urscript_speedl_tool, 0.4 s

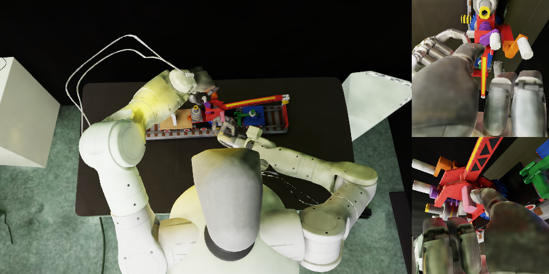R 50 1140 467, -19 17 97, 97 17 17, 13, tips -29 -86 195, -26 -104 195, -15 -76 99, 4 -80 92, 22 -87 79. L -17 1044 509, 0 100 0, 64 0 77, 29, tips -34 86 195, -32 121 194, -12 79 97, 5 80 91, 24 86 80. Camera 1301, -1 95 32, 100 1 0

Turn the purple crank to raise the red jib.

speedl(in_tool([0.000, 0.000, 0.000, 0.00, 0.00, 0.00]), a=5) # right
rq_move(251) # right
set_thumb([0.000, 0.000, 0.000]) # right
set_index([0.000, 0.000, 0.000]) # right
set_middle([0.000, 0.000, 0.000]) # right
set_ring([0.000, 0.000, 0.000]) # right
set_little([0.000, 0.000, 0.000]) # right
speedl(in_tool([0.002, 0.002, 0.008, 0.00, 0.00, 0.00]), a=5) # left
rq_move(174) # left
set_thumb([0.000, 0.000, 0.000]) # left
set_index([0.000, 0.000, 0.000]) # left
set_middle([0.000, 0.000, 0.000]) # left
set_ring([0.000, 0.000, 0.000]) # left
set_little([0.000, 0.000, 0.000]) # left
